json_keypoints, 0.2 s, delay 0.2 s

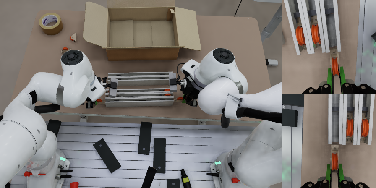R 258 -189 43, -1 20 -98, 100 8 0, 13. L 234 209 45, 0 -3 -100, -100 -6 0, 14. Camera -196 -9 1026, 43 1 -90, 4 -100 0
{"right": {"points": [259.1, -213.1, 161.0, 241.1, -190.2, 43.4, 274.3, -187.6, 43.5]}, "left": {"points": [233.2, 212.9, 165.3, 216.9, 208.4, 45.3, 250.4, 210.3, 45.3]}}

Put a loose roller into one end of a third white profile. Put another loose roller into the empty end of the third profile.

{"right": {"points": [258.2, -207.2, 160.3, 247.2, -183.9, 42.7, 267.2, -182.4, 42.8]}, "left": {"points": [233.9, 208.9, 164.7, 224.1, 204.7, 44.7, 244.1, 205.9, 44.7]}}
